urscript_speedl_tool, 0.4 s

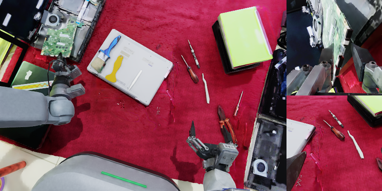R 215 524 -35, 12 58 81, 99 0 -15, 101. L -377 697 262, -25 43 87, 12 90 -41, 24. Camera 758, 0 99 11, 100 0 0

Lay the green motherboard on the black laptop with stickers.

speedl(in_tool([0.000, 0.000, 0.000, 0.00, 0.00, 0.00]), a=5) # right
rq_move(0) # right
speedl(in_tool([0.002, -0.026, -0.022, 0.21, 0.01, 0.01]), a=5) # left
rq_move(255) # left
